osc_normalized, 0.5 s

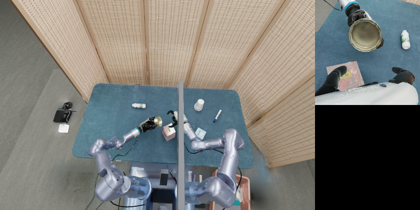R 450 -26 171, -3 73 -68, 98 16 14, 90, tips -2 79 136, -9 154 141, -21 78 98, -34 85 78, -49 82 68. L 426 62 174, 2 -87 50, 85 -25 -46, 73, tips -11 80 134, 0 142 143, 12 80 93, 28 85 80, 45 83 72. Camera -24 42 1208, 50 2 -87, 7 -100 2

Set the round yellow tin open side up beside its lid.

[-0.099, 0.208, 0.176, 0.327, 0.027, -0.012, -0.97, 0.000, 0.000, 0.000, 0.000, 0.000, 0.000, 0.000, 0.000, 0.000, 0.000, 0.000, 0.000, 0.000, 0.000, 0.000, 0.000, 0.000, 0.000, 0.000, 0.000, 0.000, -0.09, 0.000, 0.000, 0.000, 0.000, 0.000, 0.000, 0.000, 0.000, 0.000, 0.000, 0.000, 0.000, 0.000, 0.000, 0.000]
